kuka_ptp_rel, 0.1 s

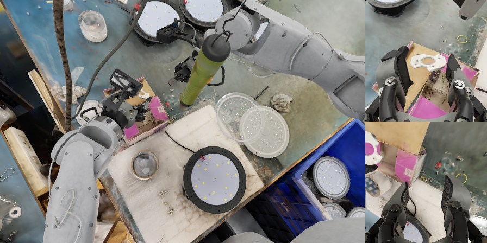R joints -9 -60 14 -67 5 17 67, 543 -92 133, 14 43 -89, 30 -88 -37, 47. L joints 38 -60 -35 -74 43 -29 -17, 550 24 130, 43 -80 -42, -88 -47 -1, 48. Camera 329 166 748, 14 -31 -94, -53 -82 19

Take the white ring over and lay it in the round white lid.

R: PTP_REL {A1 -0.08, A2 0.73, A3 -0.50, A4 -1.50, A5 -0.75, A6 1.02, A7 -0.24}
R: GRIP(46.9)
L: PTP_REL {A1 0.67, A2 0.88, A3 -0.41, A4 -0.97, A5 -0.57, A6 0.84, A7 -0.25}
L: GRIP(42.9)
